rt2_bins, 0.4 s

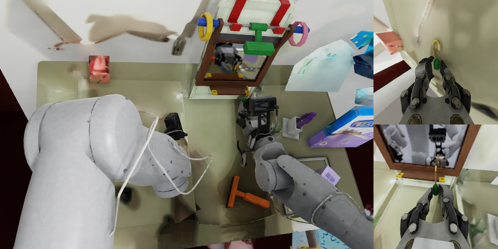R 537 -226 64, 95 10 -29, 12 -99 5, 14. L 451 110 16, 57 21 -79, -71 -35 -61, 14. Camera 157 193 866, 35 -26 -90, -10 -97 24

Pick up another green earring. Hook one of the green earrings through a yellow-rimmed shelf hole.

0 132 121 125 135 121 117 255 128 128 128 128 128 128 255
